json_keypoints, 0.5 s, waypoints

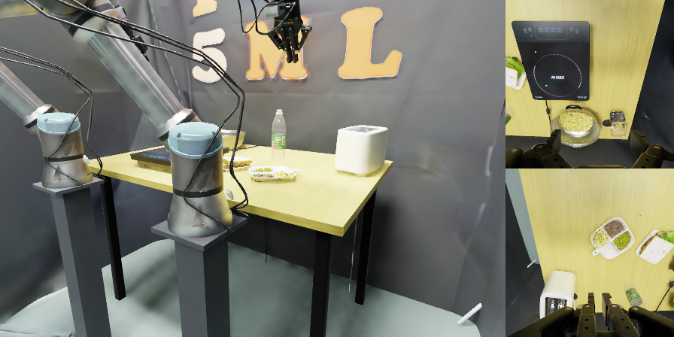R 381 -353 407, 46 4 -89, -1 100 3, 13. L 381 361 424, 49 -2 -87, -1 100 -3, 88. Camera -479 -763 311, 81 52 -25, 54 -84 0
{"right": {"points": [326.5, -356.9, 513.2, 381.6, -369.2, 406.1, 381.2, -335.9, 407.2]}, "left": {"points": [322.4, 363.3, 529.3, 380.4, 414.6, 422.9, 381.2, 307.0, 425.9]}}

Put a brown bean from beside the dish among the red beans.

{"right": {"points": [403.9, -268.7, 327.8, 430.9, -271.6, 209.8, 426.8, -239.5, 212.6]}}
